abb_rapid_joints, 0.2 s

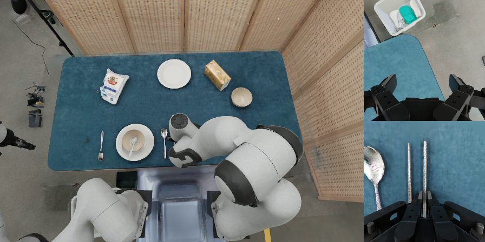R joints 20 13 15 -152 -13 164 -1, 326 6 24, -1 0 -100, 7 -100 0, 5. L joints -47 -99 72 -123 88 70 165, 262 704 192, -1 0 -100, 32 95 0, 85. Camera 72 4 1107, 32 -1 -95, 1 -100 1
T_ROB_R: MoveAbsJ [20.1,13.4,15.2,-152.2,-13.5,164.2,-1.1], vmax, fine, tool0;
T_ROB_R: g_MoveTo 5.3;
T_ROB_L: MoveAbsJ [-46.7,-99.4,72.0,-122.8,88.1,69.6,165.4], vmax, fine, tool0;
T_ROB_L: g_MoveTo 85.0;

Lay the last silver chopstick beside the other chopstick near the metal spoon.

T_ROB_R: MoveAbsJ [20.0,12.9,15.3,-152.5,-13.3,164.1,-1.1], vmax, fine, tool0;
T_ROB_R: g_MoveTo 0.2;
